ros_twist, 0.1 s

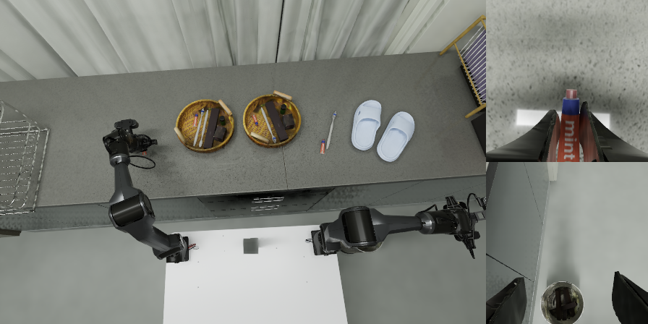R 22 -677 149, 7 -67 -74, -99 -10 1, 60. L 393 405 58, 35 2 -94, 9 -100 1, 13. Camera -43 -8 1017, 33 2 -94, -5 -100 -3

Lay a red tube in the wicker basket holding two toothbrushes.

right_twist: {linear: {x: 0.000, y: 0.000, z: 0.000}, angular: {x: 0.00, y: 0.00, z: 0.00}}
right_gripper: {position: 0.060}
left_twist: {linear: {x: 0.038, y: -0.106, z: 0.157}, angular: {x: 0.22, y: -0.06, z: -0.10}}
left_gripper: {position: 0.007}
